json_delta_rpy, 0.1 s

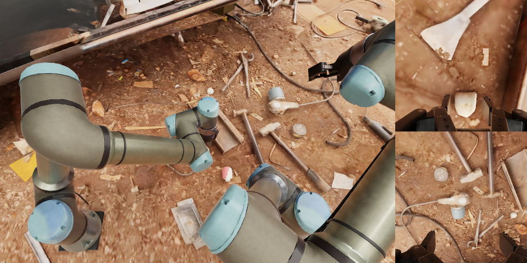R 369 -460 426, 46 0 -89, 2 100 1, 88. L 338 -92 24, 0 0 -100, 65 -76 0, 48. Camera -126 -39 936, 52 -2 -86, -3 -100 0

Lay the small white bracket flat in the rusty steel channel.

{"left": {"position": {"x": 0.0, "y": 0.2, "z": -1.5}, "grip": 0.55}}
